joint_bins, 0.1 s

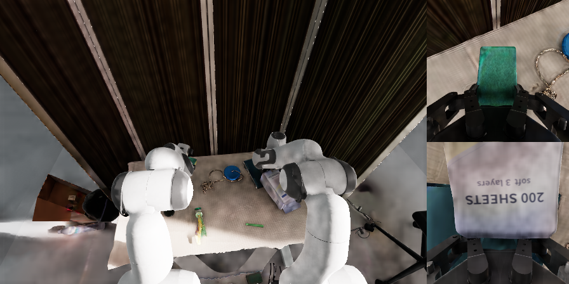R joints 2 35 -2 -111 1 146 112, 624 -254 39, 1 -1 -100, -37 93 -1, 46. L joints -2 22 -2 -127 -33 169 5, 627 229 108, 35 -14 -92, -37 -93 0, 49. Camera -104 66 1131, 67 0 -74, -2 -100 -2

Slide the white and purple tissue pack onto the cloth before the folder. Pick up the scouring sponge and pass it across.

127 124 127 120 129 132 129 138 130 126 123 127 128 125 137 28
